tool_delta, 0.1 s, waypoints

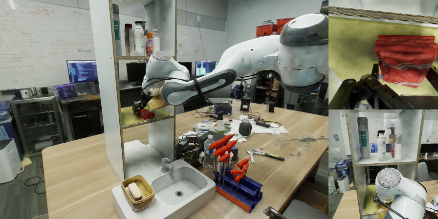R -105 256 824, -27 80 54, -81 12 -58, 68. Camera 596, 0 28 96, 100 0 0

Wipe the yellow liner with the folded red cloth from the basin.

R488484481504502497460
